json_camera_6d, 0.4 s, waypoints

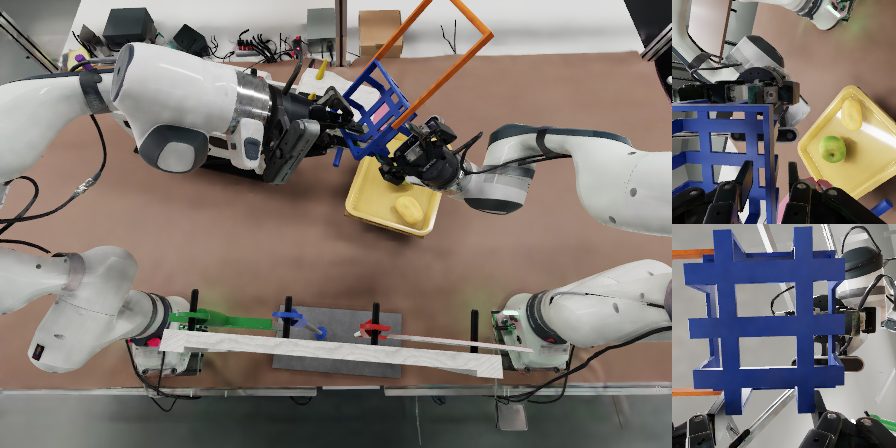R 98 -134 561, -68 -13 -72, -65 56 52, 64. L 25 -160 604, 78 4 62, -53 57 63, 29. Camera 1040, -2 -35 -94
{"right": {"position": [0.098, -0.134, 0.561], "rotation": [-0.335, -0.819, 0.466, -0.648, 0.559, 0.517], "gripper": 0.064}, "left": {"position": [0.025, -0.160, 0.604], "rotation": [0.329, 0.822, -0.464, -0.529, 0.568, 0.631], "gripper": 0.029}}

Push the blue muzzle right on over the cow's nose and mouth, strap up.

{"right": {"position": [0.098, -0.134, 0.560], "rotation": [-0.335, -0.822, 0.461, -0.650, 0.556, 0.518], "gripper": 0.024}, "left": {"position": [-0.015, -0.162, 0.572], "rotation": [0.329, 0.823, -0.464, -0.529, 0.567, 0.631], "gripper": 0.028}}
